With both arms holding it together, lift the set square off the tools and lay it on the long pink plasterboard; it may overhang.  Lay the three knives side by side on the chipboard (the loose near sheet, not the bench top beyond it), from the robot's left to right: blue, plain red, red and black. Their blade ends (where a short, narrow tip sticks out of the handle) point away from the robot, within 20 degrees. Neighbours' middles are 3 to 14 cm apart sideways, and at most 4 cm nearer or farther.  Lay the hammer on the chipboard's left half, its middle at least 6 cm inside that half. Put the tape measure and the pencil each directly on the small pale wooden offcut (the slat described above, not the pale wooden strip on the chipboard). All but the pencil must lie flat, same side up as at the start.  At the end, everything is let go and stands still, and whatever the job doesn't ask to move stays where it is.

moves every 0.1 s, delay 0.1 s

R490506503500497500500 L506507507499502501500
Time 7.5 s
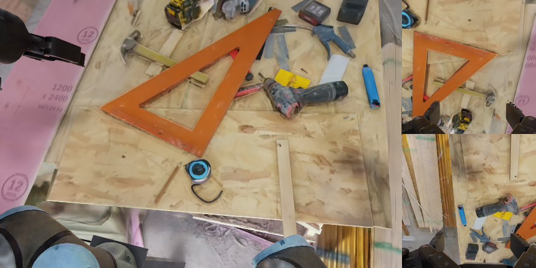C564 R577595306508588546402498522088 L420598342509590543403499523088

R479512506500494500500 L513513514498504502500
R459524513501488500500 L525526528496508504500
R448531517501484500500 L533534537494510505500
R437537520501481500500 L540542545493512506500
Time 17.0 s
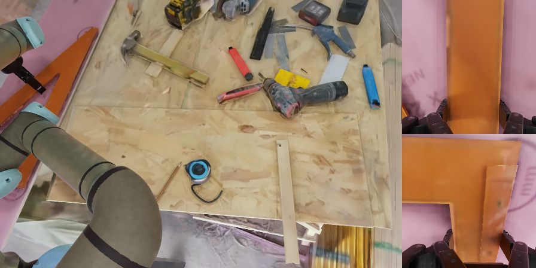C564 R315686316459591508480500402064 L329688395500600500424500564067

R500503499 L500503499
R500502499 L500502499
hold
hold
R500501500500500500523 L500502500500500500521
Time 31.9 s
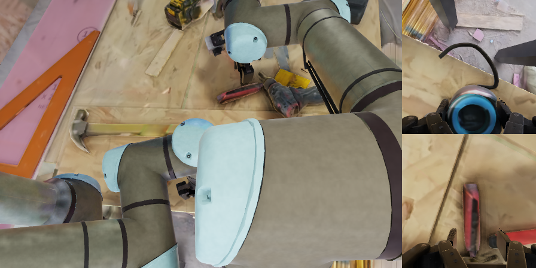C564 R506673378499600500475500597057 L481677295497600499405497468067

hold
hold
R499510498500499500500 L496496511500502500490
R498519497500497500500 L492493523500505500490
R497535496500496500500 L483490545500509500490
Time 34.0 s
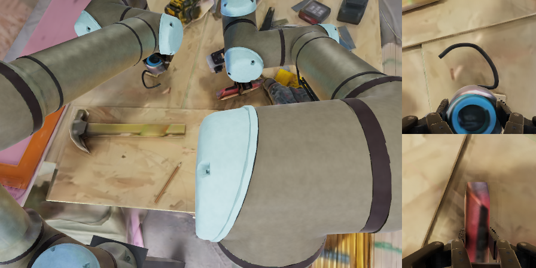C564 R505685377499600499471501596033 L439675401500600500408500539067

R501489501 L486537532500507500490
R501498501 L495532512
R501498501 L498522507
L500509501
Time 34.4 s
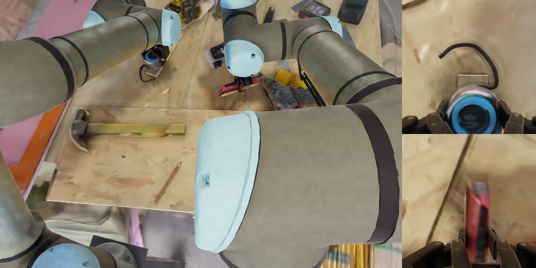C564 R505682377499600499471501596033 L435685409500600500410500544067

L499505500
hold
hold
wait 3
R501493489501493500490 L500500500500500500520
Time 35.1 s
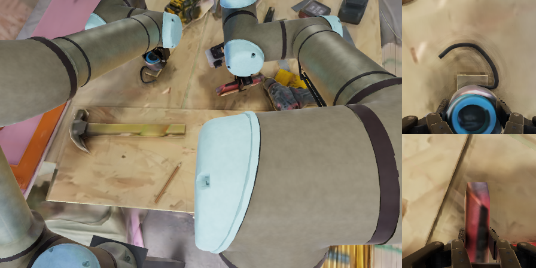C564 R505682377500600499471501596033 L435686409500600500410500544067

R503487477501485500490 L500500500500500500520
R507480453501471501490 L500489500500500500520
R510478439500462501490 L500478500500500500514
R512483425500455502490 L500457500
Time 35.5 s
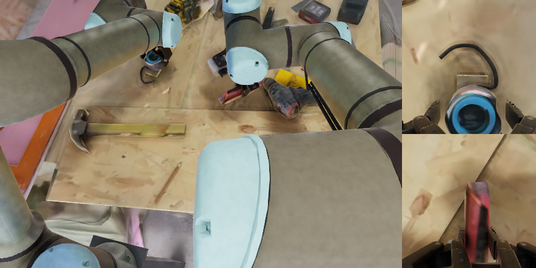C564 R507676363499600500444499583033 L435684409500600499410500544087

R512491422501454501490 L500446500
R511509425501454502490 L500450501
R510519430501454501490 L500463501
R507533452500468501490 L500482500
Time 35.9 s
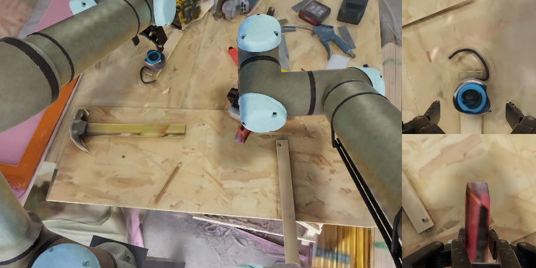C564 R512677336497600500408497538033 L435668409500600500410500544087

R504538469500481500490 L500491500
R502533489500495500490
R500524494
R500511499
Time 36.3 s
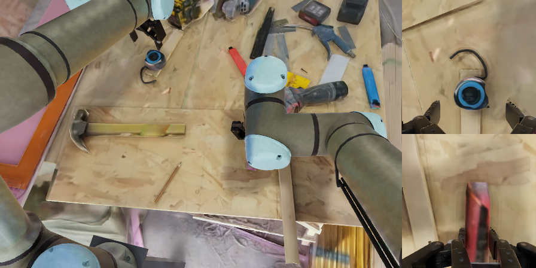C564 R513687329497600500403497523033 L435666409500600500410500544087

R500506499
R500502499
R500502499
R499502499
R499502499
hold
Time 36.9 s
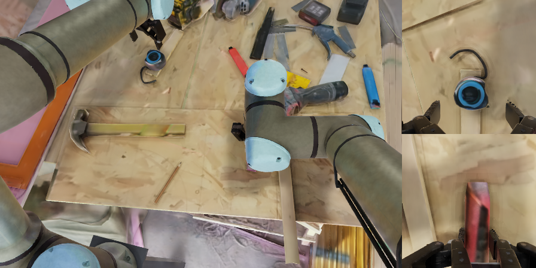C564 R513688329497600500403497523033 L435666409500600500410500544087

hold
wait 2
R500500500500500500517 L511501499500496500465
R500500500500500500517 L522502498500492500465
R501490500500500500517 L545505495500485500466
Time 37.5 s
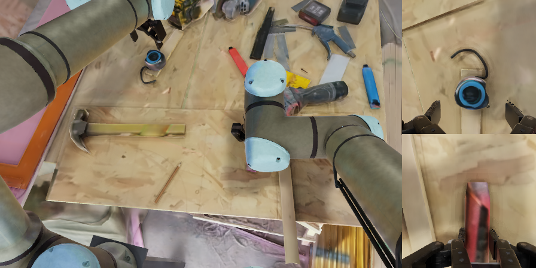C564 R513689329497600499403497523037 L437666409500600500409500542077

R501480500500500500510 L558508494500481500484
R508460504502500500500 L571510493500477500500
R516449508503500499500 L572510493500476500500
R532445515506500498500 L575510493500476500500
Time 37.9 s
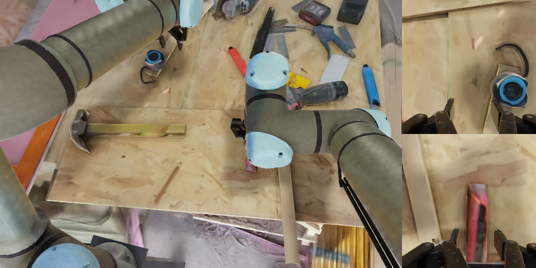C564 R515678329497600501403497523050 L461668407500600500401500515052

R543451520507500497500 L575510493500476500500
R555460524508500497500 L575510493500476500500
R558464525508500497500 L574510492499475500500
R556470524507500497500 L571510492499476500500
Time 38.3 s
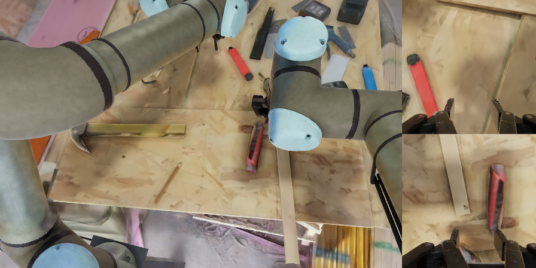C564 R532663337501600509403498523050 L487671404500600500401500485052

R552471523507500497500 L567509493499478500500
R538478518505500498500 L551508495500484500500
R528484513504500499500 L536506496500488500500
R513491506 L517504498500494500500
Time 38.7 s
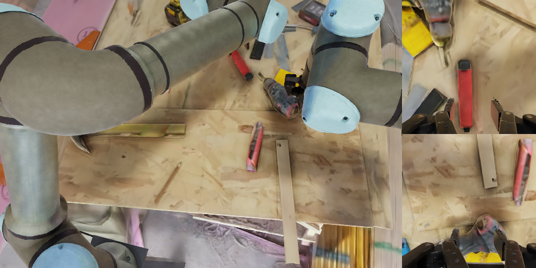C564 R547655344503599516403500523050 L507674403500600500407500463052

R506496503 L508502499
R501498500
hold
hold
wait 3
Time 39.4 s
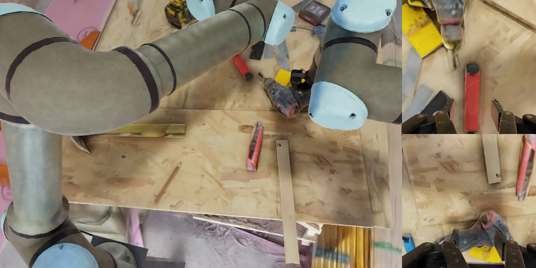C564 R548654345503598517403499523050 L509674402500600500408500461052

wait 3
R510504506499499500500 L501509497
R520508512498498500500 L502518494
R540515522496496500500 L502535491
R552520528495495501500 L502544491
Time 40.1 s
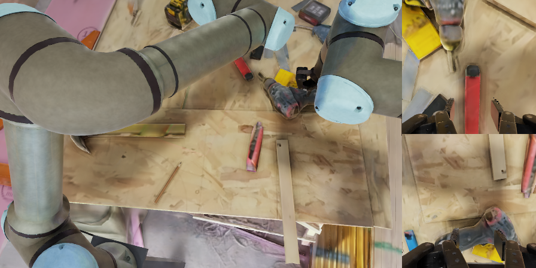C564 R553655347503599516402500521050 L509678401500600500408500461052

R564524534494494501500 L501543494
R565525535493494501500 L501534497
R566526535493494501500 L500521499
R566526535493494501500 L500515499
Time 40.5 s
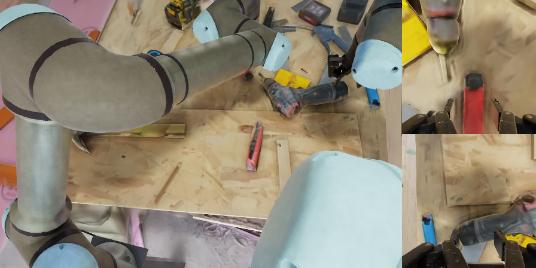C564 R578663361501600508401500513050 L510692399500600500408500461052

R563525533494495501500 L499507500
R560524532494495501500 L499504500
R546519524496496501500 L499501500500500501460
R534515518497497500500 L499501499500500501460
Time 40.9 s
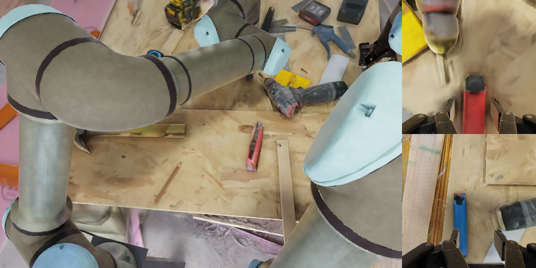C564 R597670372500600502400500507050 L510694399500600500408500461052

R515508507 L499501500500500500460
R506505503 L500500500500500500466
R500502499 L500488500500500500471
L499476500500500500471
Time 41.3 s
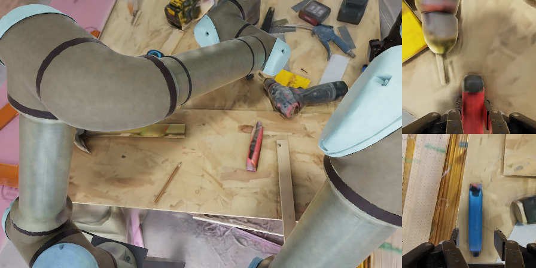C564 R603673375500600500400500506050 L510694399500600500408500461029

L500466500500500500471
L501466501
L500478501
L501489501
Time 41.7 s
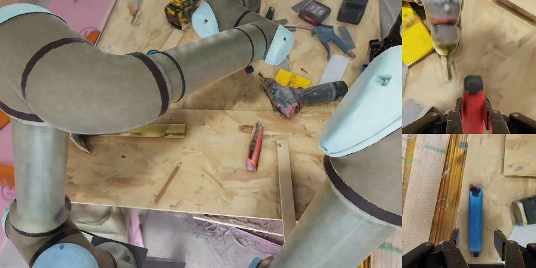C564 R603673375500600500400500506050 L510684399499600499408499461029

L500498500
hold
hold
L500498500
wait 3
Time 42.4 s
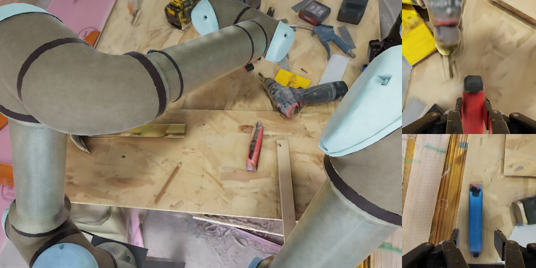C564 R603673375500600500400500506050 L510683399499600500408499461029

hold
L498499488500503500490
L495498477500506500490
L491495455500511500490
L488493442500514500490
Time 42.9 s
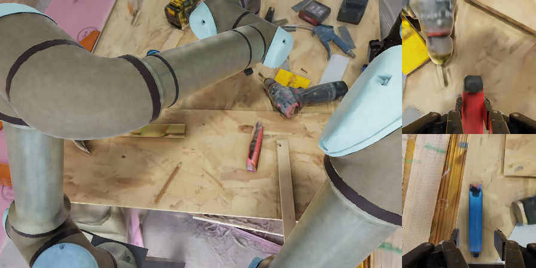C564 R603673375500600500400500506050 L508683392499600500406499467029

L486491428500517500490
L485491427500517501490
L485492425500518501490
L485492426500518501490
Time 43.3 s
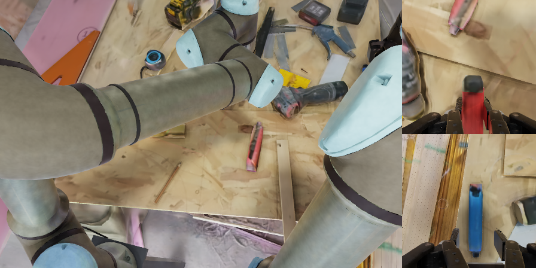C564 R603673375500600500400500506050 L504680369498600499401498485029

L485492425500518500490
L485491426500517500490
L485501428499519501490
L486510430499520501490
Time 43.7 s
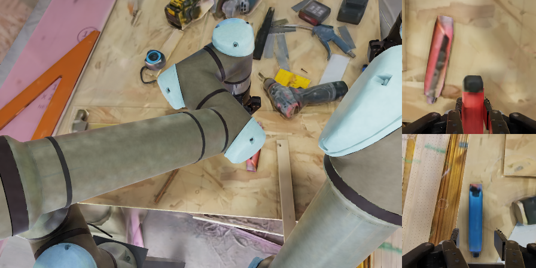C564 R603673375500600500400500506050 L498677339497600500401497510029

L490525451499514501490
L495531471500507500490
L499529492
L499521495
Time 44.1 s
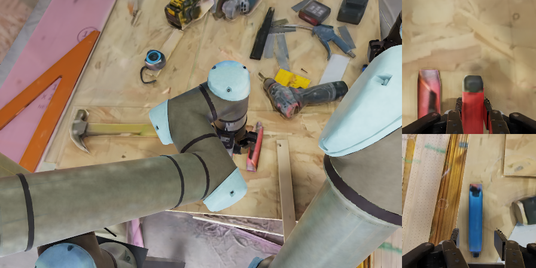C564 R603673375500600500400500506050 L495687325497600499403497523029

L500509500
L500505500
hold
hold
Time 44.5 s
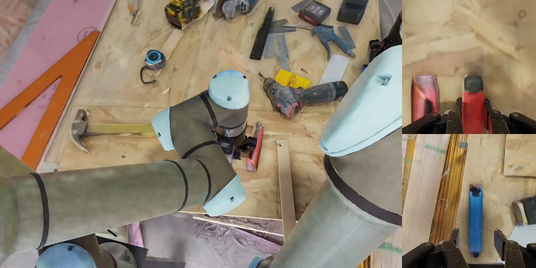C564 R603673375500600500400500506050 L495689325496600499403497523029

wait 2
L500500500500500500516
L500500500500500500516
L499489500500500500516
L499478499500500500510
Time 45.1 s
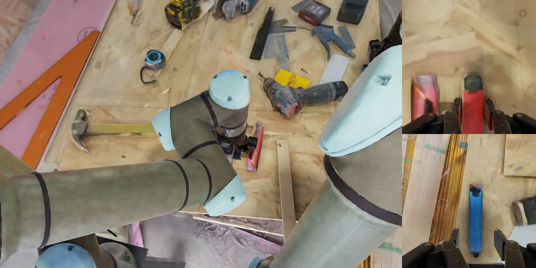C564 R603673375500600500400500506050 L495689325496600499403496523045

L488459495500504499500
L477451490500508499500
L456457481500512499500
L443472474500513500500
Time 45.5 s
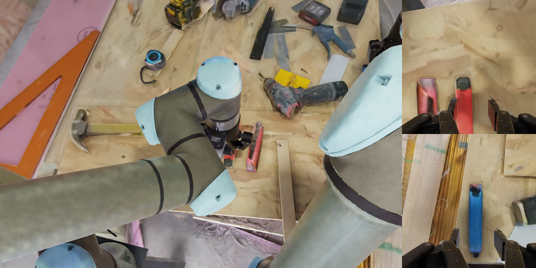C564 R603673375500600500400500506050 L488673322497600500405497530045

L433485470500513500500
L433488470499513500500
L436491472499512500500
L440491473499512500500
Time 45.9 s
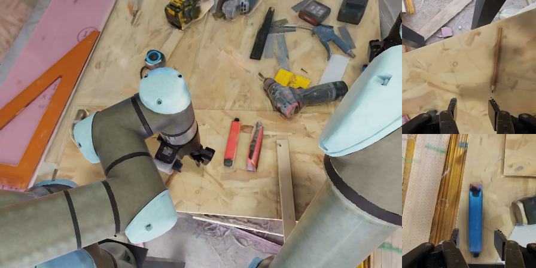C564 R603673375500600500400500506050 L464668311497600499411498546045

L455494480500509500500
L467496486500506500500
L484499494
L492499497
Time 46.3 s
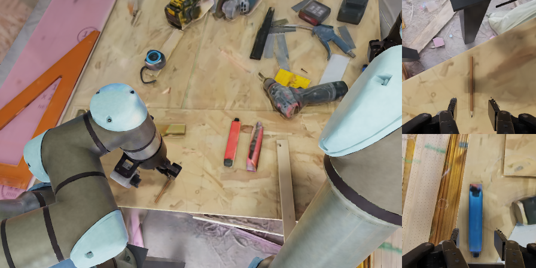C564 R603673375500600500400500506050 L451666305497600500415498553045

hold
hold
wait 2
R499510500 L500511499
R499519499500499500500 L500521499
